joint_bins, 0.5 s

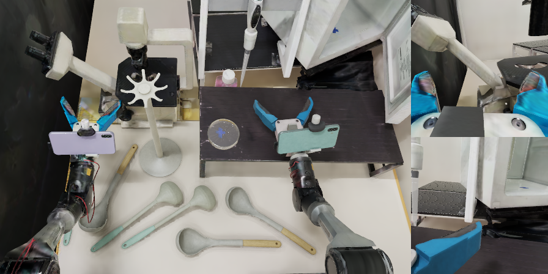R joints 0 88 -32 -2 -52 133, 507 -268 221, 100 1 -3, 1 -100 8, 142. L joints 1 90 -33 3 -52 143, 516 282 219, 100 -1 -3, -1 -99 -11, 142. Camera -2 3 1046, 43 -5 -90, -4 -100 3

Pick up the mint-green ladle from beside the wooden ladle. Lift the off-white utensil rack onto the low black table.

146 118 131 136 138 123 122 127 94 163 127 128 129 119
